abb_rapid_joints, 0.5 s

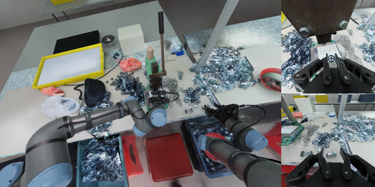R joints -89 -126 -124 33 110 -16, 641 -511 73, 74 35 -57, 43 -90 0, 61. L joints -137 -147 -60 -34 127 -48, 629 -163 98, 71 12 -69, 17 -99 1, 27. Camera 265 -210 822, 44 21 -87, 24 -96 -12
T_ROB_R: MoveAbsJ [-89.3,-126.4,-124.3,32.9,110.1,-15.6], vmax, fine, tool0;
T_ROB_R: g_MoveTo 61.3;
T_ROB_L: MoveAbsJ [-137.2,-146.7,-60.2,-33.6,127.3,-47.8], vmax, fine, tool0;
T_ROB_L: g_MoveTo 26.6;

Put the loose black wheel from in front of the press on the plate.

T_ROB_R: MoveAbsJ [-88.6,-126.2,-124.4,32.6,108.8,-14.5], vmax, fine, tool0;
T_ROB_R: g_MoveTo 61.6;
T_ROB_L: MoveAbsJ [-137.2,-146.9,-60.2,-33.6,127.3,-47.8], vmax, fine, tool0;
T_ROB_L: g_MoveTo 0.0;
